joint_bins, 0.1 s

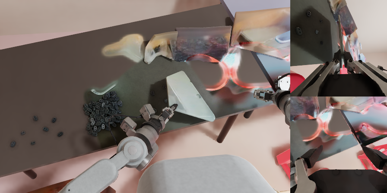R joints 12 7 -64 106 110 -20 36, 546 -444 131, 63 -13 -77, -20 -98 1, 100. L joints 39 -60 26 -109 -111 -12 -32, 519 -83 121, 70 -59 -41, 16 -43 89, 5. Camera -8 69 1098, 51 -4 -86, -7 -100 0

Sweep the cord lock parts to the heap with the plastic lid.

128 128 128 128 128 128 128 255 116 130 125 129 117 140 112 0
